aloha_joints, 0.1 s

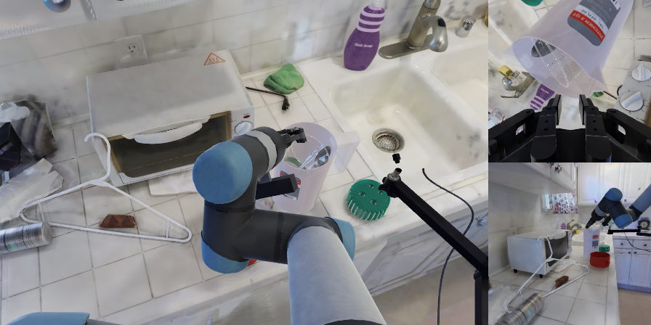R joints -209 -75 124 -192 -106 155, 570 -237 235, 53 -61 -58, 37 79 -49, 24. Camera 150 3 812, 54 -20 -81, -34 -94 0
[-3.640, -1.315, 2.169, -3.343, -1.857, 2.712, 0.28]

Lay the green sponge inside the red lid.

[-3.631, -1.370, 2.178, -3.297, -1.863, 2.717, 0.28]
